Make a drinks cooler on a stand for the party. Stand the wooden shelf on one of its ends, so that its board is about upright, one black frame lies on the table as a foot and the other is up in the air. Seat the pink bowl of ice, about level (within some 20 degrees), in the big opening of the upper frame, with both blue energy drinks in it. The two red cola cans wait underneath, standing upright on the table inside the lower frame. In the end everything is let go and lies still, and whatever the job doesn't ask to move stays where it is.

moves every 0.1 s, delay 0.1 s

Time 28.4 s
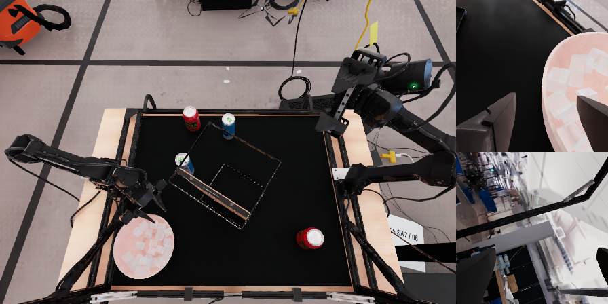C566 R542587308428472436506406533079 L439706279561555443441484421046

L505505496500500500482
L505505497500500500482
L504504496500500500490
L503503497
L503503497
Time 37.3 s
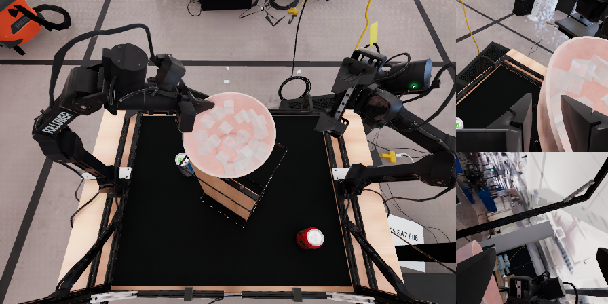C566 R542587308428472436506406533079 L488612331587542525538472412021

L500502500500500501514
L500501500500500501514
L500501500500500500509
hold
hold
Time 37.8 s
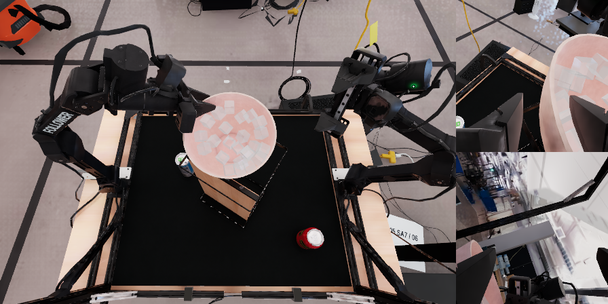C566 R542587308428472436506406533079 L488613331587542525539472412035

hold
hold
L491493498500500499513
L482486496500500498513
L473479495501500495539
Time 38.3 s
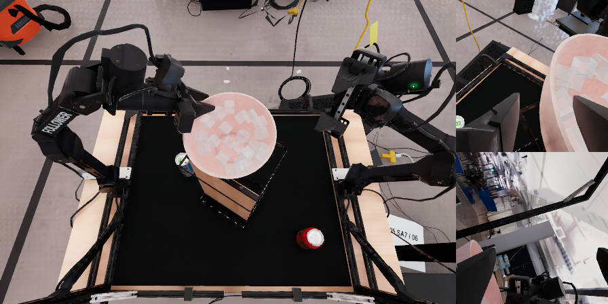C566 R542587308428472436506406533079 L485610330588541524538472412047

L469476495501500494532
L476477505502497490520
L483479515502495485500
L484479519503493483500
L483479517503493483500
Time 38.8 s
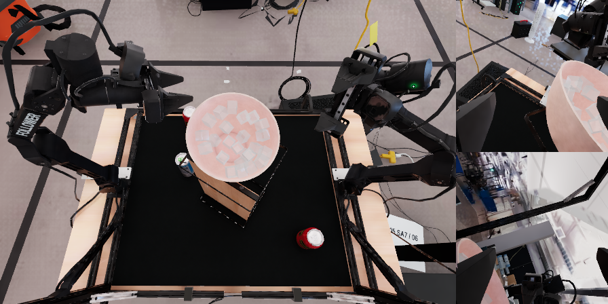C566 R542587308428472436506406533079 L474599334592522531537467413079

L479478515504494483500
L477479515504494483500
L474479512504494484500
L473479510504494484500
L484488506503496490500
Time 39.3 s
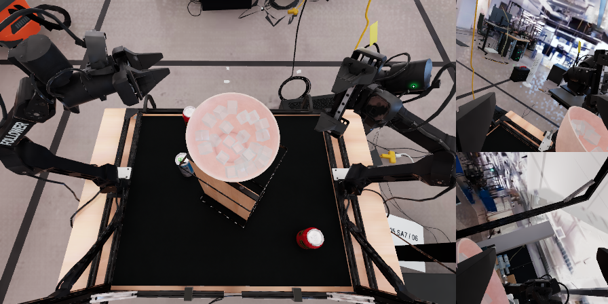C566 R542587308428472436506406533079 L464590341591496540536463415079

L495496502501499497500
hold
hold
hold
hold
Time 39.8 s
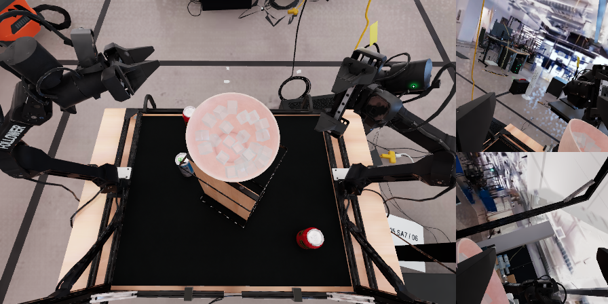C566 R542587308428472436506406533079 L462587342590490543536462415079

R501500497498499499500
R501503490493497496500
R505507478487494492500
R509513469482491487500
R512521463478489482500
R515531460476488478500
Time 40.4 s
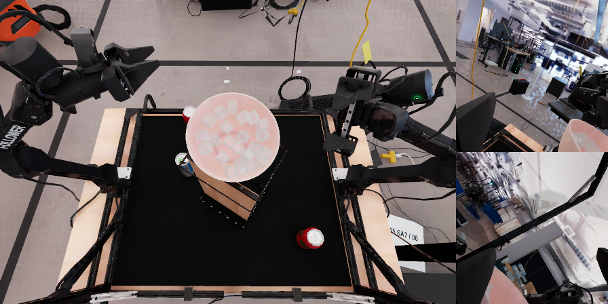C566 R545593296431469435486417554079 L462587342590490543536462415079

R518543460477489474500
R521554462479489470500
R524564465483490468500
R527573468488491467500
R529577474493493468500
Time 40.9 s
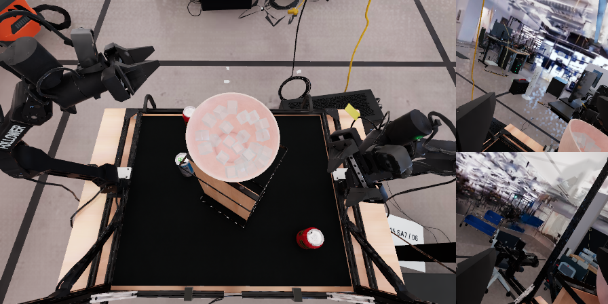C566 R555617278430481431445454569079 L462587342590490543536462415079

R529576480497494471500
R527571486499495475500
R523561491502496480500
R517547495503498485500
R511528498502499492500
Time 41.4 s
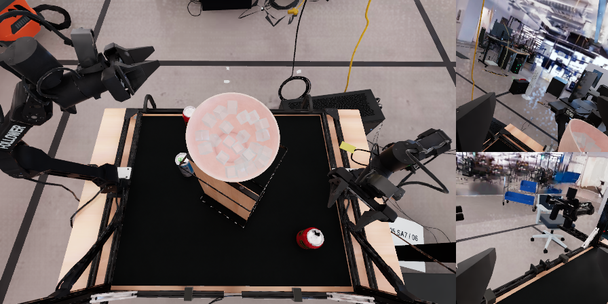C566 R569651269434509426425484565079 L462587342590490543536462415079

R504510500
hold
hold
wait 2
R496527496504500490500
R495588491516502471500
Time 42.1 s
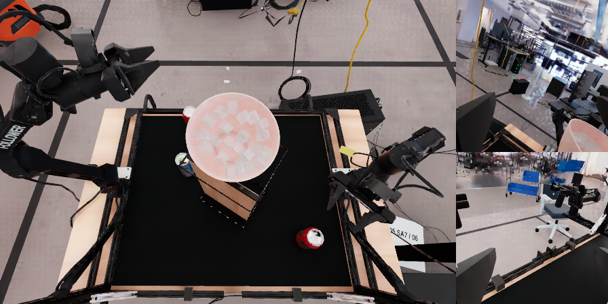C566 R570658269435514426424488564079 L462587342590490543536462415079

R506636495528503458500
R515618505528503465500
R511555506514502484500
R503511502503501497500
hold
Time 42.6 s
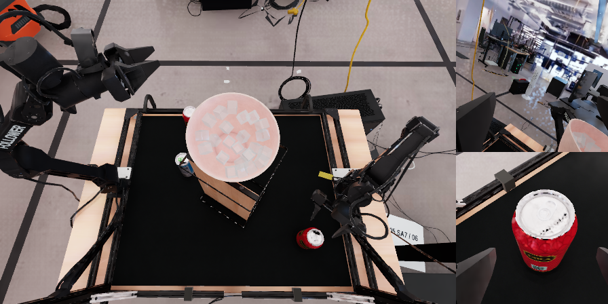C566 R573701269451564441425502566079 L462587342590490543536462415079

hold
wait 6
R497504496
R494508493
R492509492
R492511493
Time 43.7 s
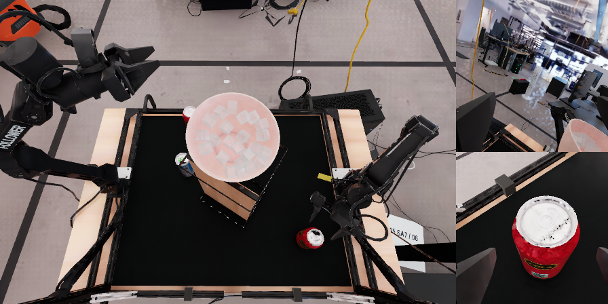C566 R572703267450563440425502566079 L462587342590490543536462415079

R492510493
R492509492
R492509491
R494507493
R494507494
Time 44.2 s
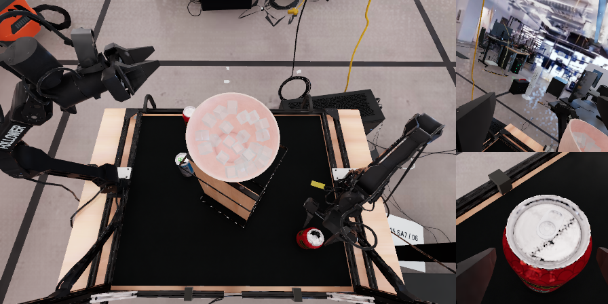C566 R568708263451564441425502566079 L462587342590490543536462415079

R493508493
R494506494
R497503496
R498502498
R498501499500500500471
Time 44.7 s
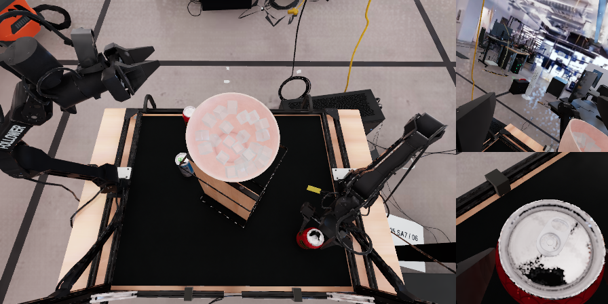C566 R566711260451564441424502566079 L462587342590490543536462415079

R499500500500500500471
R500500500500500500481
R499499500500500500485
R499499500500500500485
R500500500500500501485
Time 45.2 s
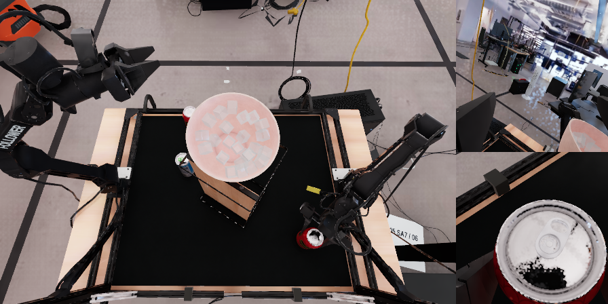C566 R566711260451565441425503566066 L462587342590490543536462415079

R500489499
R499478499499500501490
R491473509499506501490
R484474519499511500490
R480474529500515499490
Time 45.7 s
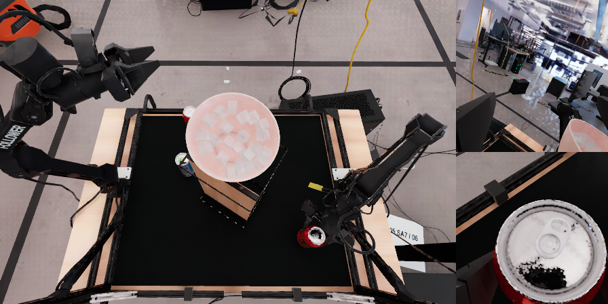C566 R563703264447565445430502571066 L462587342590490543536462415079

R478472534500516500490
R480471537500517500490
R482471538500517500490
R486473534500516500490
R488476532500515500490
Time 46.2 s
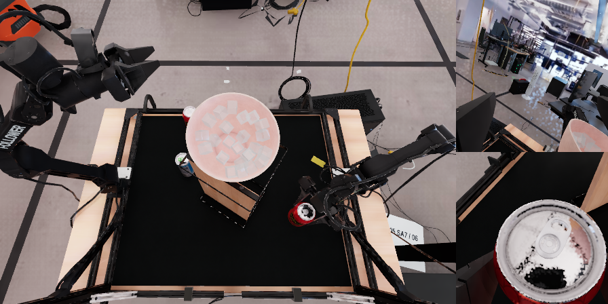C566 R554691281435566462451503587066 L462587342590490543536462415079

R494486518500508500490
R498495506
R500498499
R499498500
hold
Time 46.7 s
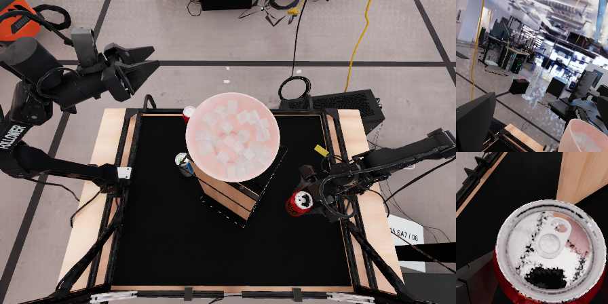C566 R552687287432566468460503592066 L462587342590490543536462415079

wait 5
R497500500
R487501501500502500490
R474504503500505501490
R463508506500508501490
R456512509500509501490
R452516512500510501490
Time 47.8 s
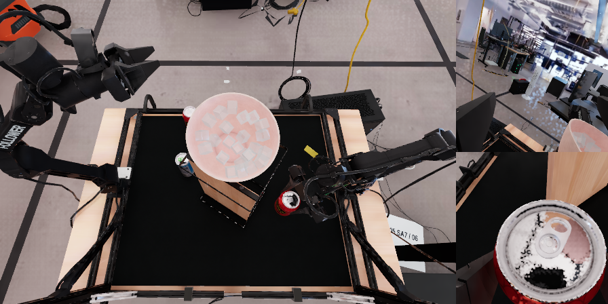C566 R541689288429566473466502594066 L462587342590490543536462415079

R450521515499511502490
R453524517499511501490
R459525519500510501490
R467524518500508501490
R475519515500506501490
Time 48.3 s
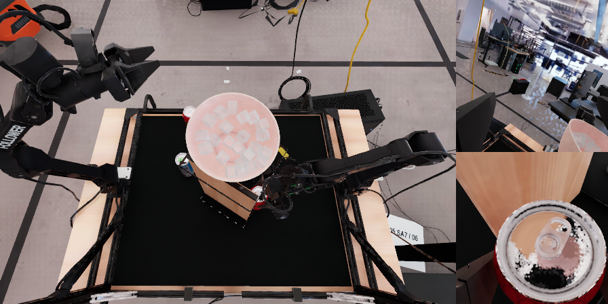C566 R517702297425564487485502599066 L462587342590490543536462415079

R485512509500504501490
R494505503
hold
hold
hold
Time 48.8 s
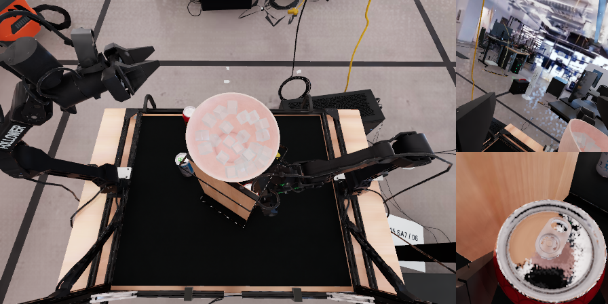C566 R513706300424564490488502599066 L462587342590490543536462415079

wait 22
R500506501
R499511501
R500515500
R500514499
R500509499
R500503500
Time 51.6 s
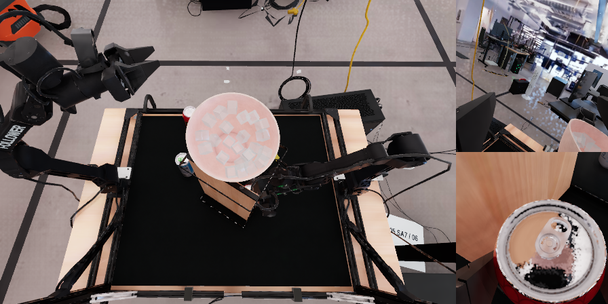C566 R513711300423564490488502599066 L462587342590490543536462415079

R501502500500500499514
R502504500500500498512
R511495501500500499510
R520488502
R529480503
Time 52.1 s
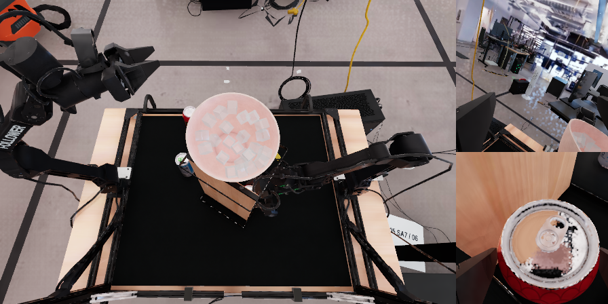C566 R515709300423563490488502599077 L462587342590490543536462415079

R534476504
R536477505
R534480505
R520490503
R507499501
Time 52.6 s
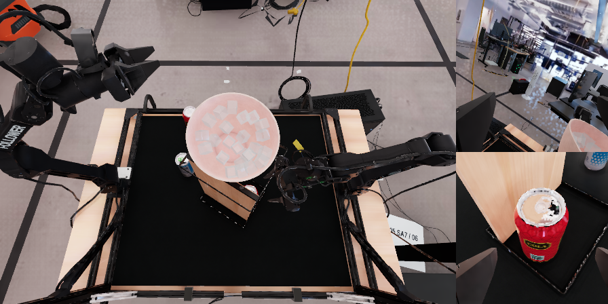C566 R530697302423563490489502599077 L462587342590490543536462415079

R501503500
R501503500
R501502500
R501503500
R500502499
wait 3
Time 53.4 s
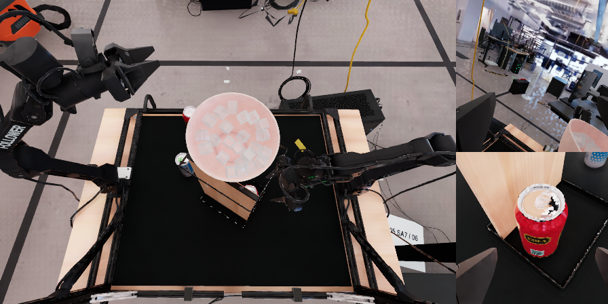C566 R531697302424564490489502599077 L462587342590490543536462415079

hold
L504507504501499502500
L514526514502497509500
L525554528503496518500
L531581542504495526500
L527604552503496532500
L515620557501497535500
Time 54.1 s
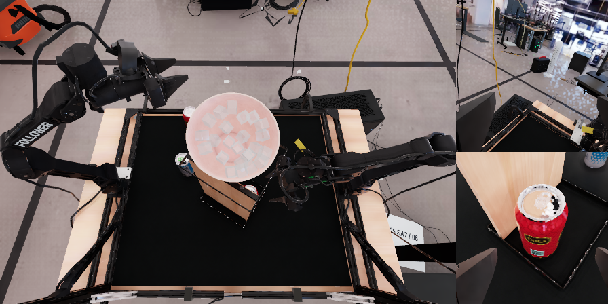C566 R531697302424564490488502599077 L471612355587513548549478416079

L498631556498499536500
L481633548494500534500
L467626536491501530500
L460612522489502525500
L460592510489503519500
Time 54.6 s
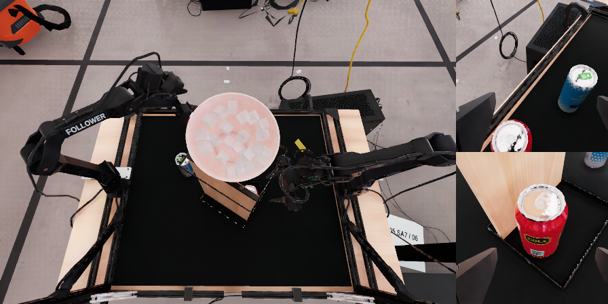C566 R531697302424564490488502599077 L461681379562566542555502416079

L467568502490503513500
L479539499494502507500
L492515499498501503500
L499502499
hold
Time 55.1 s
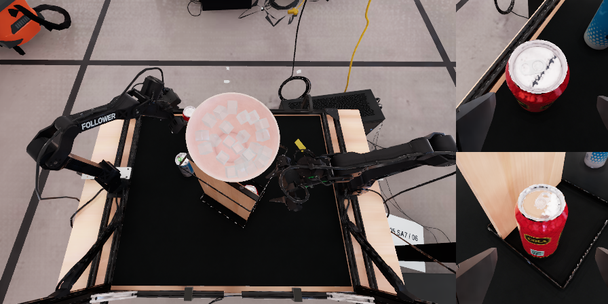C566 R531697302424564490488502599077 L451700379555577534552500415079

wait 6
L505511508500499500500
L512522515500498500500
L514525514
L514521510
L512517508
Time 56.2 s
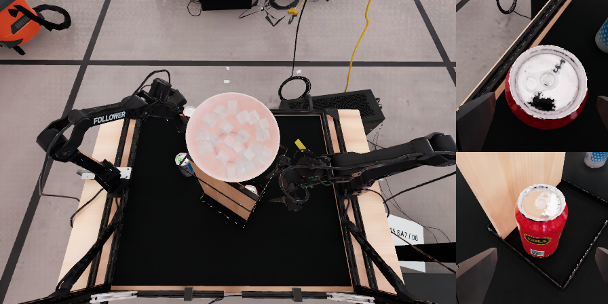C566 R531697302424564490488502599077 L456707383554577535553501415079

L510514506
L506509504
L503505502
L501502501500500500471
L501500501500500500471
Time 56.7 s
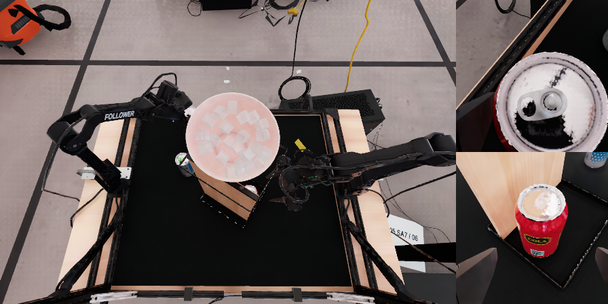C566 R531697302424564490488502599077 L459712385554577535553501415069

L500500500500500500482
L500501500500500500485
L500501500500500500485
L500501500499500500485
L500489500
L501478501501500499490
L501468492502506500490
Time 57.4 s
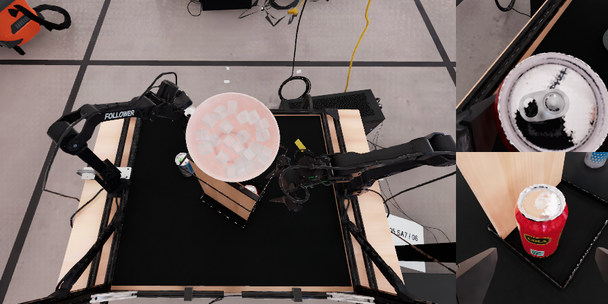C566 R531697302424564490488502599077 L459709385553578534553500416066

L500464485503511501490
L499461477503515503490
L498459473503517504490
L497456472503518503490
L496457471503518503490
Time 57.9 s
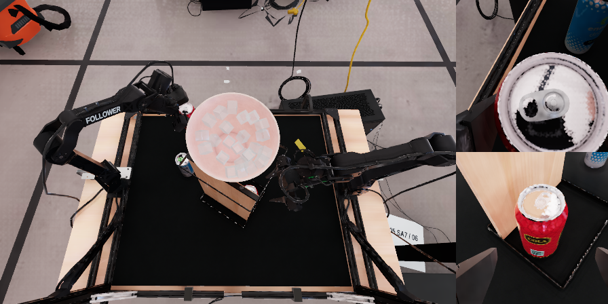C566 R531697302424564490488502599077 L458690375557579523531506405066

L496457472503518502490
L496457472503518502490
L496461474502516501490
L496465477502514500490
L498479487502508500490
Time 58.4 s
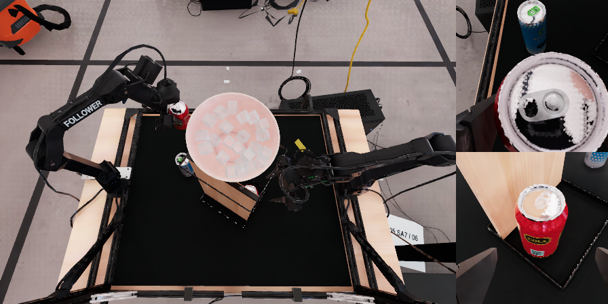C566 R531697302424564490488502599077 L456673363558580511505509401066

L499492496
hold
hold
L501497500
L501497500
hold
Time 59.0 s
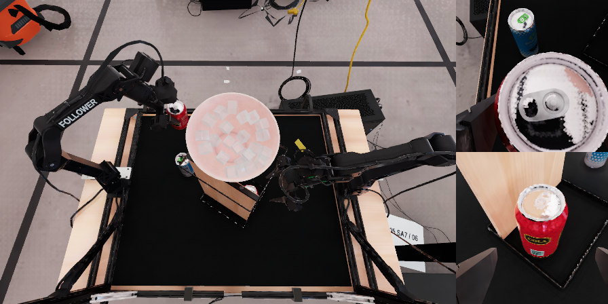C566 R531697302424564490488502599077 L455669361559580509500511401066

hold
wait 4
L504502498500503500490
L514507493499510501490
L528513485499519503490
L541521475499529504490
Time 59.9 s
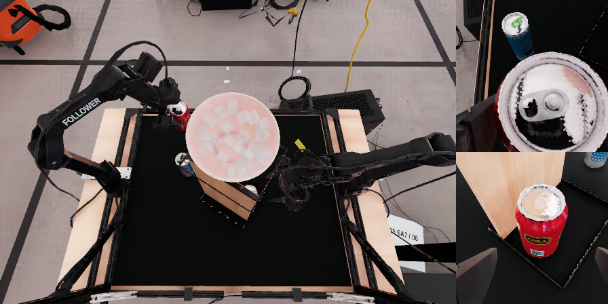C566 R531697302424564490488502599077 L459671360559581503492510401066

L549528465498536504490
L552534457497540503490
L551539448497542502490
L547542442496542501490
L540543439495540500490
